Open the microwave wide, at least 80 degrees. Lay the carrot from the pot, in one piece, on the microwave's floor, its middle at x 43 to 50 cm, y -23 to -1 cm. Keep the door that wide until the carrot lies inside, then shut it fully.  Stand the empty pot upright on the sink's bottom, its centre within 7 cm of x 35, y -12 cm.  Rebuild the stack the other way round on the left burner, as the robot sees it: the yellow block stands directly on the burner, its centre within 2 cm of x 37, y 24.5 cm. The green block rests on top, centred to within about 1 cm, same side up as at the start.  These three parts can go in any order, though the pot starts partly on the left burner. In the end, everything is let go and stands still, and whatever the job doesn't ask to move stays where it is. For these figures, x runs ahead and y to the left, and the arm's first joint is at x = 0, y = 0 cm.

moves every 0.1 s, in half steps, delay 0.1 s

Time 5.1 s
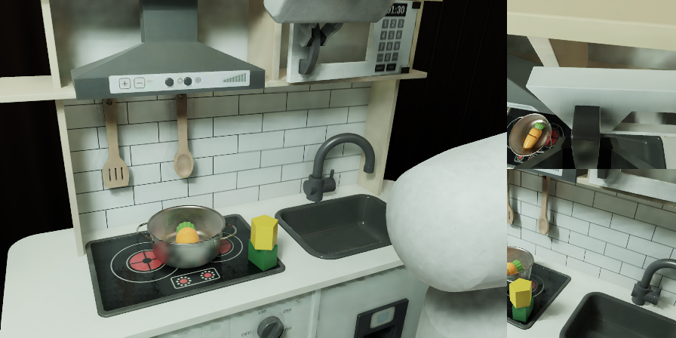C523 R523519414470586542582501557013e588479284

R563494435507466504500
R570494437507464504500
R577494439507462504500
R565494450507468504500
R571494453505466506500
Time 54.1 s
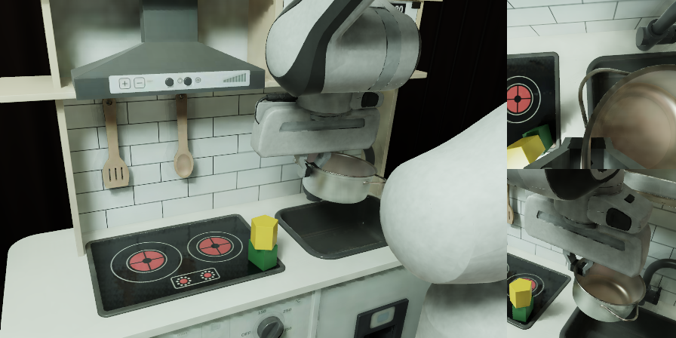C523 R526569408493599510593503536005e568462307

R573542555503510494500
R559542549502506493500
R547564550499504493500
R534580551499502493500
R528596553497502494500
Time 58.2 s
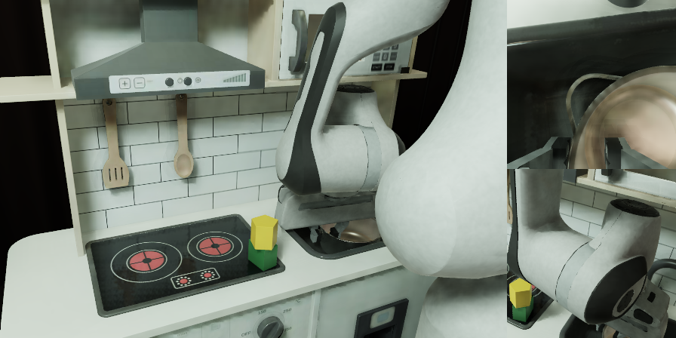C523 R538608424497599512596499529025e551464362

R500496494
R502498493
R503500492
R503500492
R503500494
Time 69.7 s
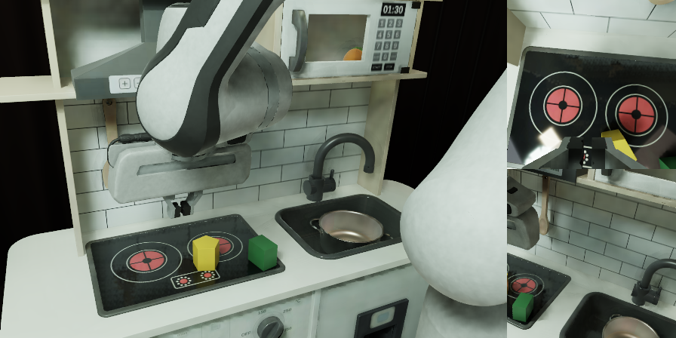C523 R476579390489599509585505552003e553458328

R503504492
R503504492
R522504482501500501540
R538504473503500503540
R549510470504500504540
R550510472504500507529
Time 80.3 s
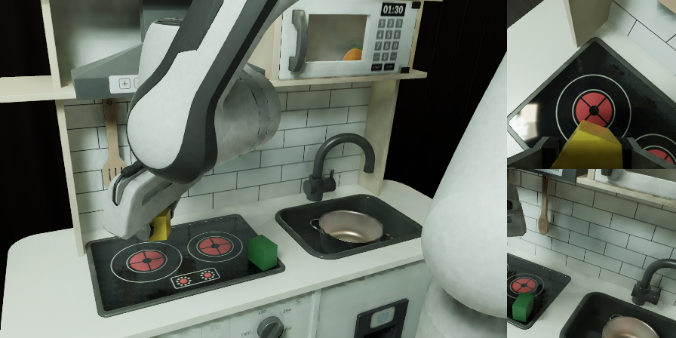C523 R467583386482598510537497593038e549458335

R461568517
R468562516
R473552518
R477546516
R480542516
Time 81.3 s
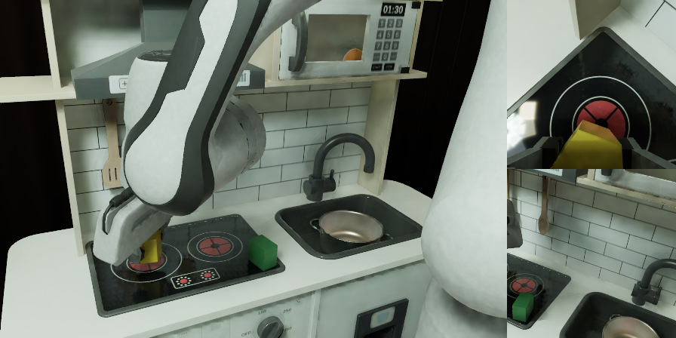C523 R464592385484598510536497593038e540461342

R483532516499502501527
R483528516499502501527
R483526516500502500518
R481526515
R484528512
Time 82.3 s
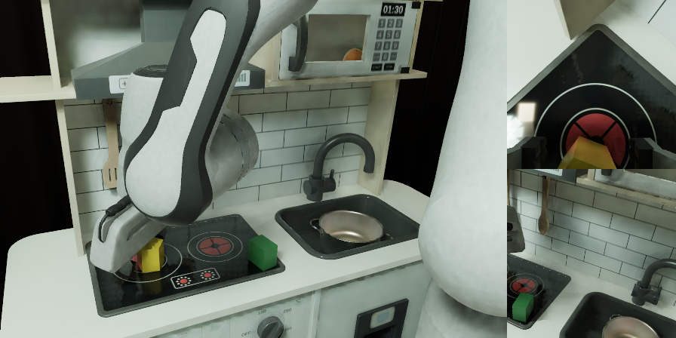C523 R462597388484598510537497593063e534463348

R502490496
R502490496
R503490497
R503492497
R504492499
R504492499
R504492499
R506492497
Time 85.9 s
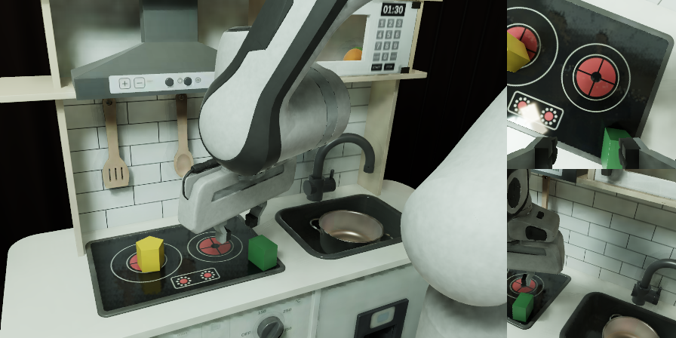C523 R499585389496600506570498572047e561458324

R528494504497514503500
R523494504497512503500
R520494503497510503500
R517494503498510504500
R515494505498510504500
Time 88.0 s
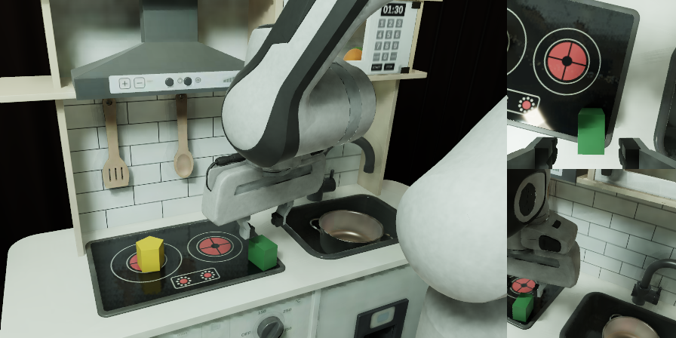C523 R507585390496600504578501562047e565459320

hold
R503512500
R504524502
R503536503
R500544506
R498542507
R495546510
R494546511
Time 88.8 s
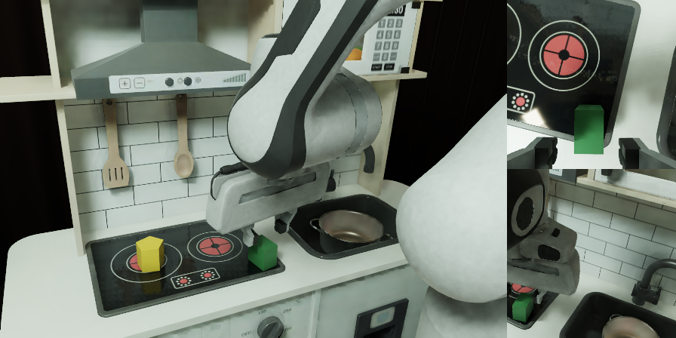C523 R508587390495600505578500562047e564458321

R493546513
R494542511
R494542511
R493540513
R493540513
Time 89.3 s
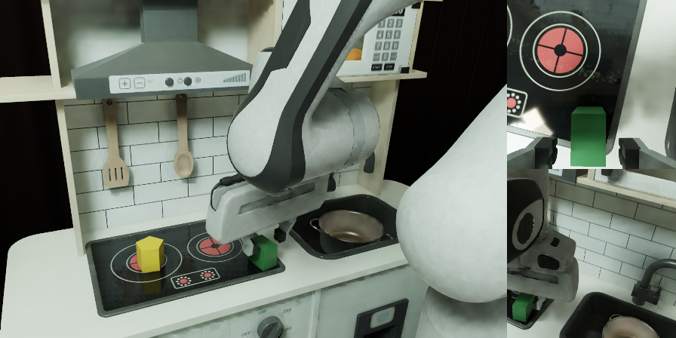C523 R508591390495600505578500562047e561458325

R493538513
R493532513
R493528513
R493524513
R493522513
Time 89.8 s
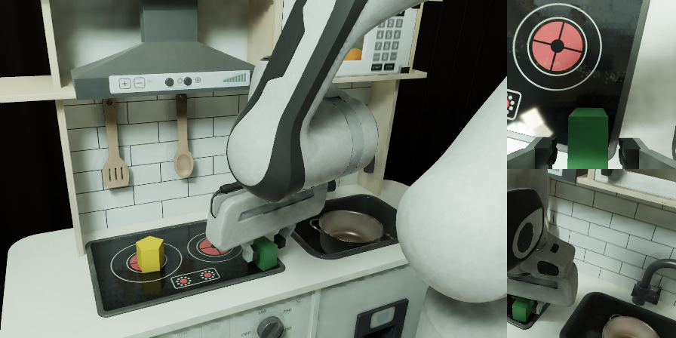C523 R508594389496600505578501562047e558458329

R493520513499498499495
R494520511497498497495
R497520508496498496493
R498518504
R500514503
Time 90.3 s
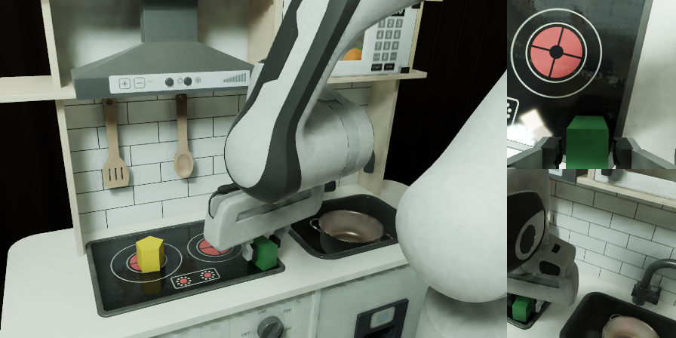C523 R507595391495600505578501562038e556458331

R501508499
hold
R500498497
R500494497
R500494497
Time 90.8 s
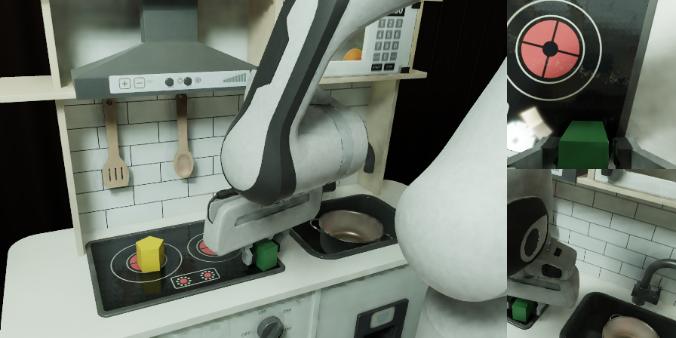C523 R507597391497600503578501563038e554458335

R500494497
R501494499
R501494499
R501494499
R501494499
R501494499
R501494499
R503494497
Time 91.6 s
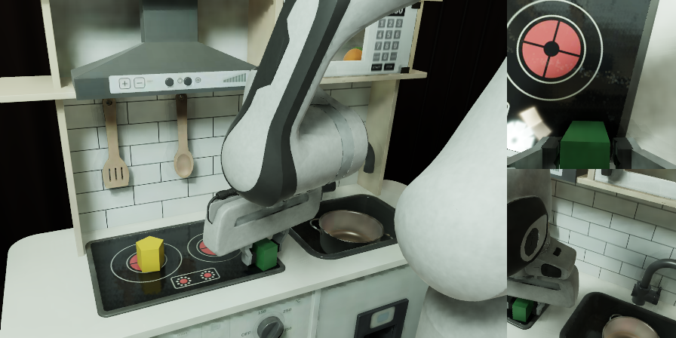C523 R507597391497600503578500563038e554458334

R502496496
R502498496
R503500494
R504500493
R504502493
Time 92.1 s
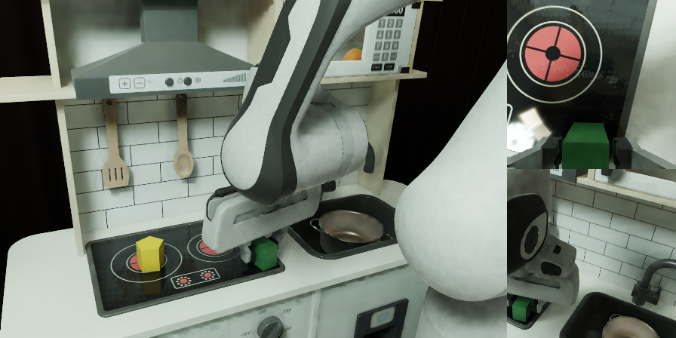C523 R507596392496600504578500563038e554458334

R503500494
R503500497
hold
hold
hold
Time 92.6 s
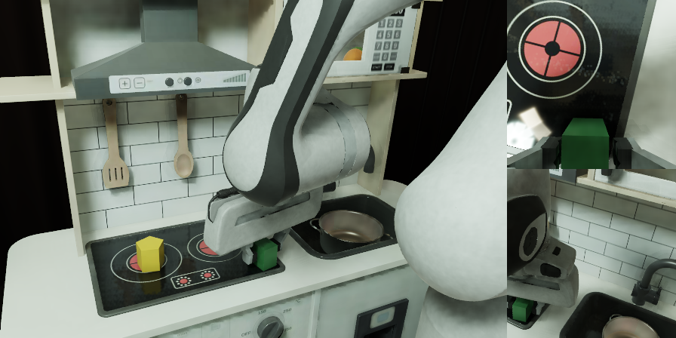C523 R508596391497600504578500563038e555458333

R500500500500500500495
R500500500500500500495
R500500500500500500493
R500500500500500500493
R500500500500500500495
R500500500500500500493
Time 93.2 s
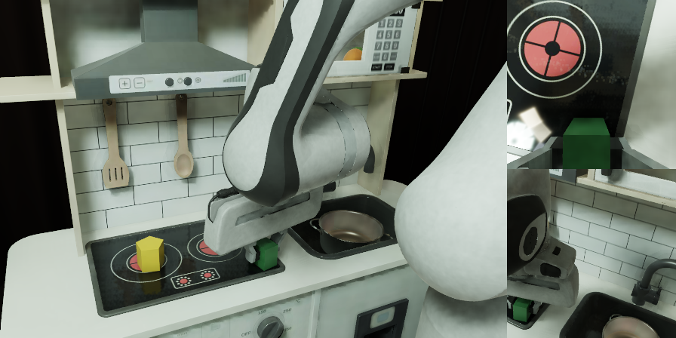C523 R508596391497600504578500563026e555458333

R500500500500500500495
R500500500500500500495
R500500500500500500506
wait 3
R494476500
R489454500
R465428497501496501500
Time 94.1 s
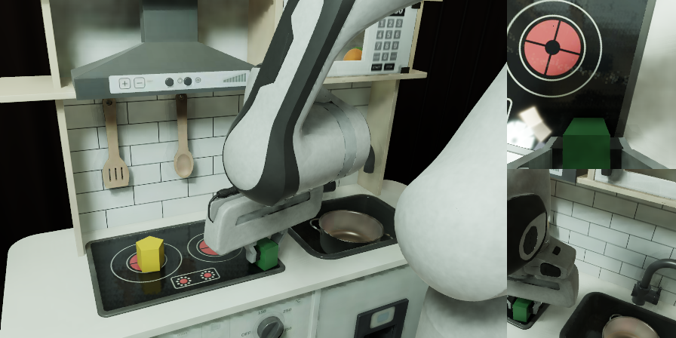C523 R508596391497600503578500563026e556458332

R441408495504492504500
R413422489505484509500
R399446483505480509500
R396474480503478509500
R393494480500478508500
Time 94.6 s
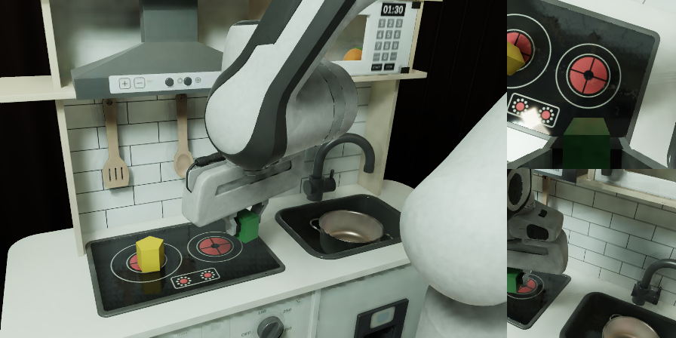C523 R498583389495600508572498569026e563458322

R390504482498478507500
R386512487497478508500
R384520491496478507500
R391526495496480507500
R401530500494484505500
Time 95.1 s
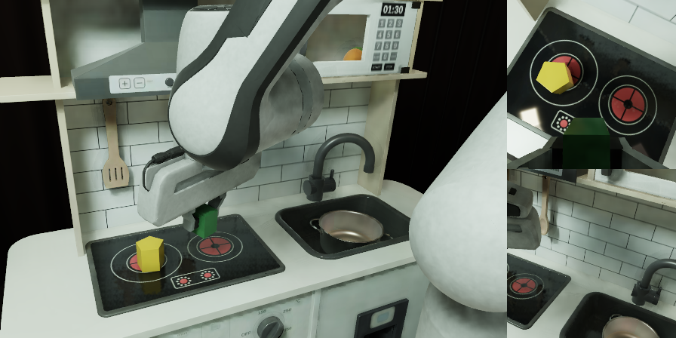C523 R483579385490599511561497579026e561458323

R414530502494486505500
R426530503493488504500
R436528508494490503500
R443526512494492503500
R447526514494494503500
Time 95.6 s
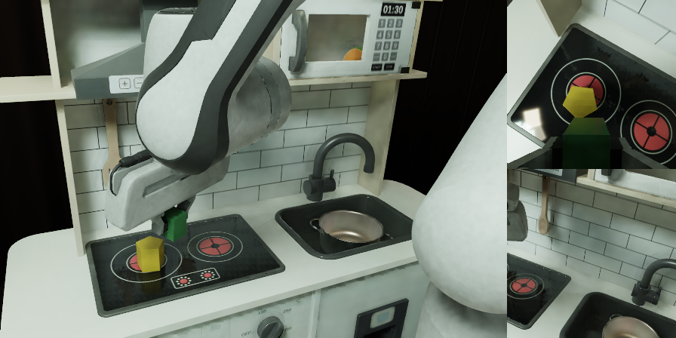C523 R473580384488599510556498583026e554458329

R451526515496494501500
R453528517496494501500
R453528517496494501500
R457528516496494501500
R461528514496496501500
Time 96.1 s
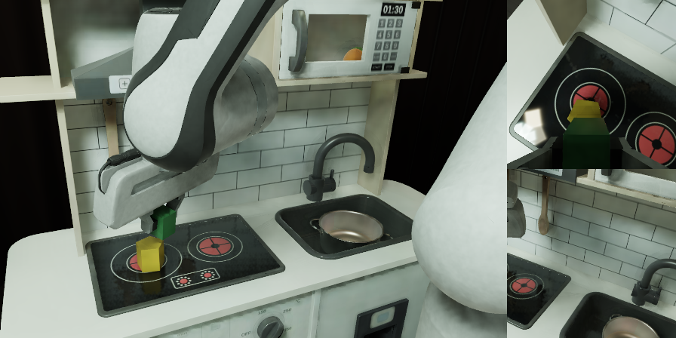C523 R469580385487599510555499583026e551458331

R467528512
R470526512
R471526510
R471524510
R477526508
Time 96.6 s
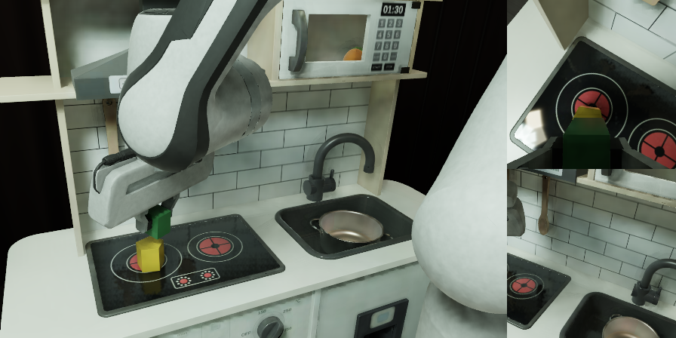C523 R467580386486599510555499584026e549458333

R486528505
R496526501
R503518500
R506508500
R507498502
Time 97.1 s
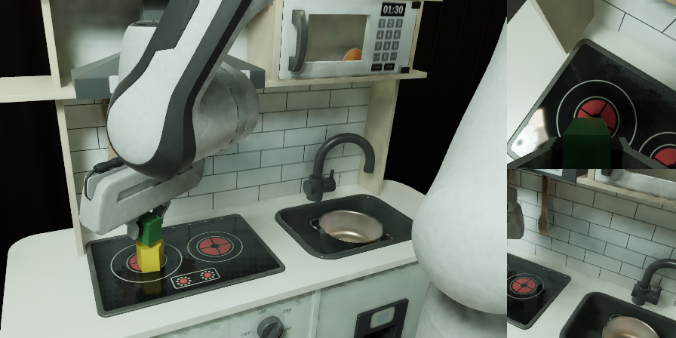C523 R464584386487599507554501584026e545459337

R506492500
R504492499
R504492499
R504492499
R504492499
R504492499
R504492499
R506492497
R506494497
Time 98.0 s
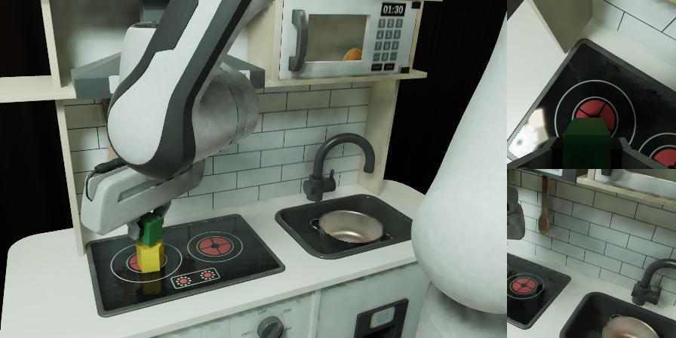C523 R464584387486599508554501584026e545459338

R507498496
R507500496
R509504495
R507504496
R504502496
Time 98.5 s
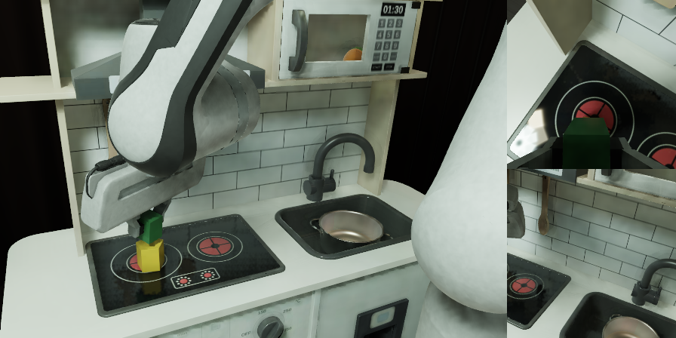C523 R464584387486599508554501584026e545459337

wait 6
R499506499
R499512499
R499516499
R497520500
R496518501
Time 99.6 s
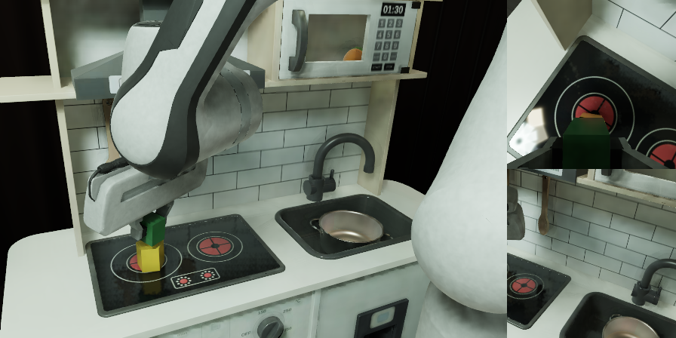C523 R465584386487599508553501584026e546459337

R494516503
R491514503501500501521
R490514504501500501521
R490514504501500501515
R493514504
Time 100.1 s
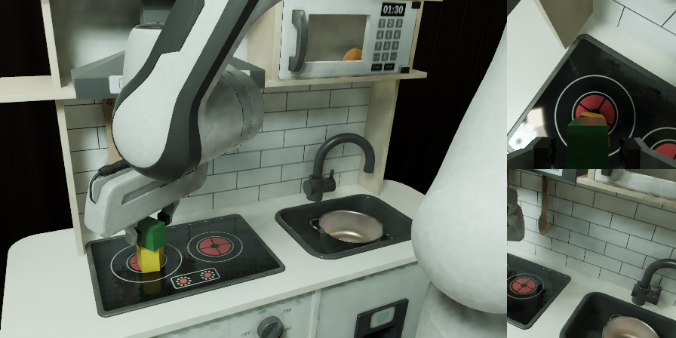C523 R465584386486599508553500585048e546459337

R496514504
R496510504
R494504503
R494500503
R494496503
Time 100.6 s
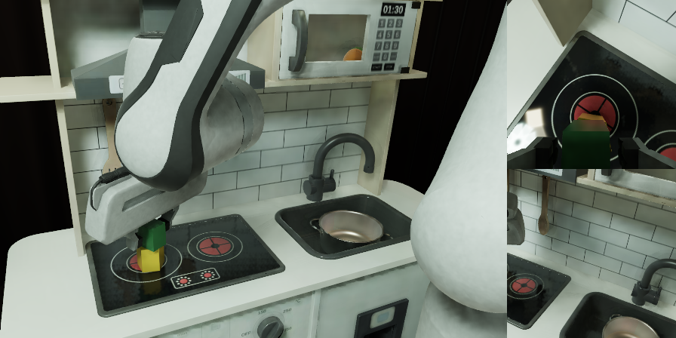C523 R465587386487599508553500585046e544459338

R494494503
R496494501
R497496500
hold
hold
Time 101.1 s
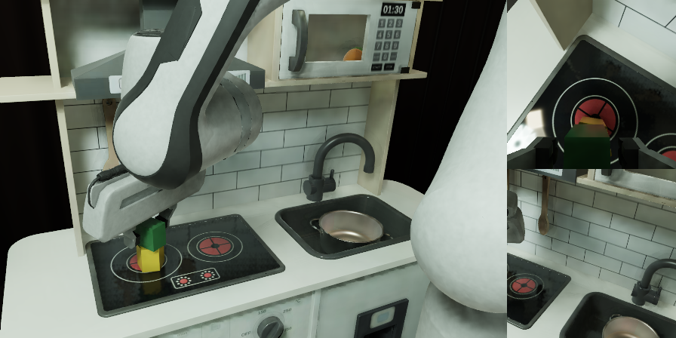C523 R464586387486599508553500585046e544459338

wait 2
R509488483
R515474467
R538456456500500500524
R558438448500500503524
R579430459501502504514
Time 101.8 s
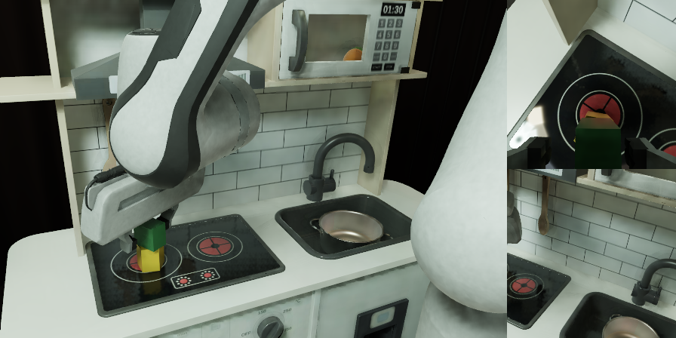C523 R465585384488599507553500585064e546459336

R590434470
R591444483
R581456490503498506500
R567468489500498506500
R554476488498498507500
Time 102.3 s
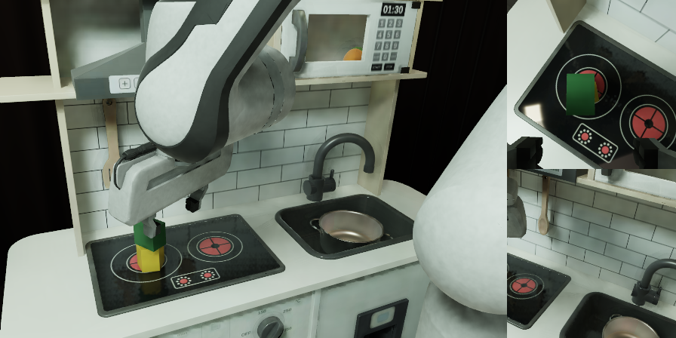C523 R476577382489599509554498584069e558458325

R546480487497498506500
R540482487497498506500
R536482486498496507500
R536482486498496507500
R536482486498496507500
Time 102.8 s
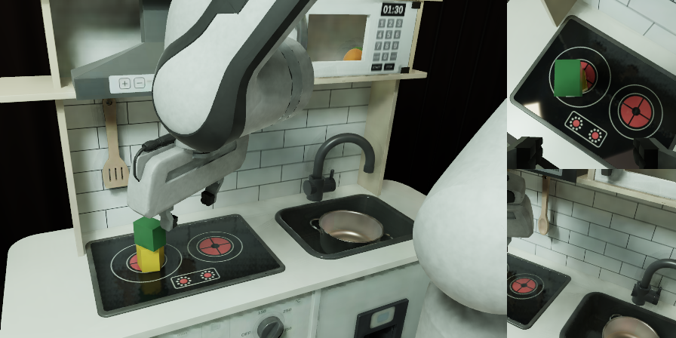C523 R481575383490599509554498584069e563458321

R536484486498498507500
R530486485498498507500
R526488484498498507500
R522490485498496507500
R519492485498496507500
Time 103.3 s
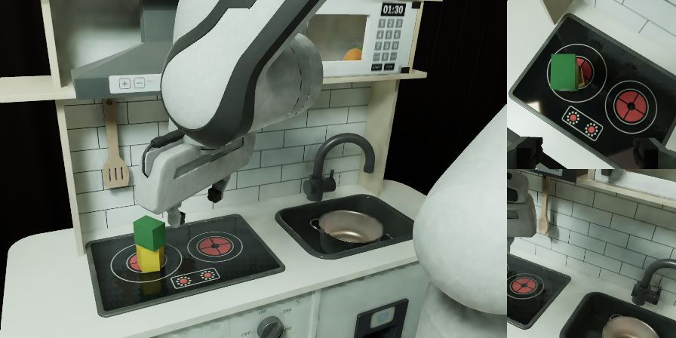C523 R483573383490599509554498584069e566459319

R519492485498498507500
R519492485498498507500
R517490486498498507500
R510488488500498506500
R503488492
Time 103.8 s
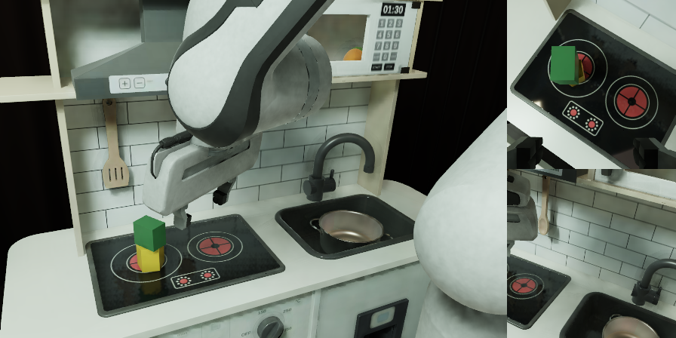C523 R486574382488599508554500584069e568459318

R499492496
R497498500
R497502503
R496504504
R496504504
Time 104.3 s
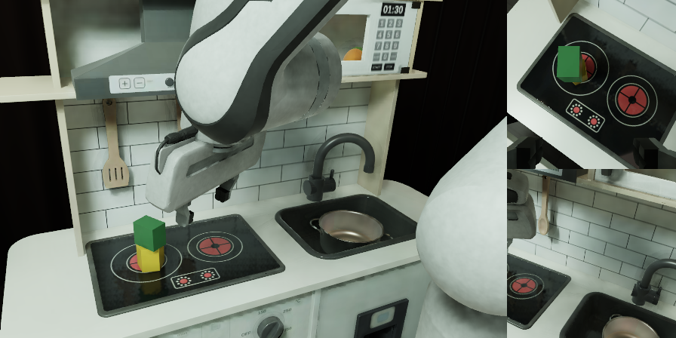C523 R486572381486599508553500585069e572460315

R496504504
R496504504
R496504504
R496504504
R496504504
R496504504
R496504504
R496504504
R496502504
R496500504
R496500504
hold
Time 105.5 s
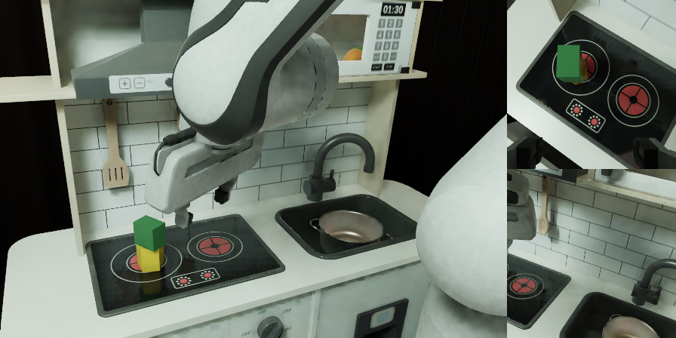C523 R486572381487599508553501585069e571460316

hold
hold
hold
hold
hold
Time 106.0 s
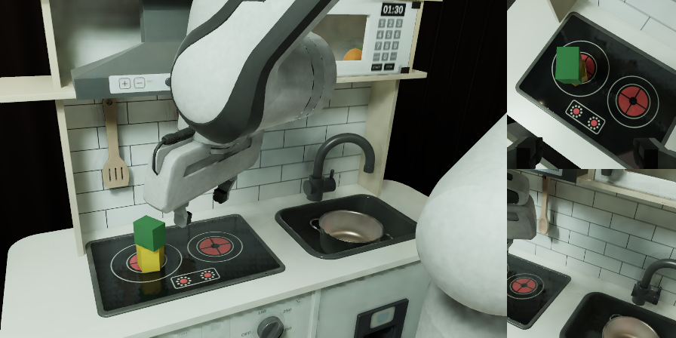C523 R485572381487599507554501584069e570460317

hold
hold
hold
hold
hold
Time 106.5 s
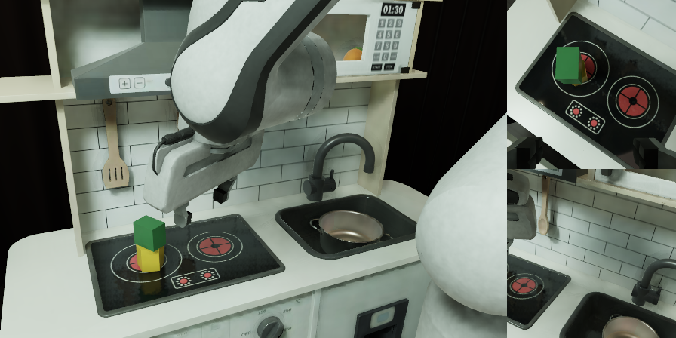C523 R485572381487599507554501584069e570460317

hold
hold
hold
hold
hold
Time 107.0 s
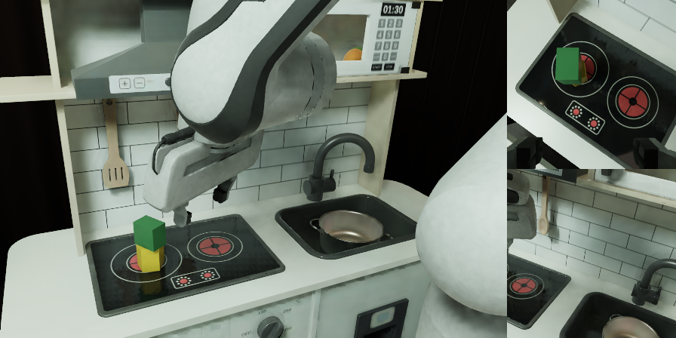C523 R485572381487599508554501584069e570460317

done
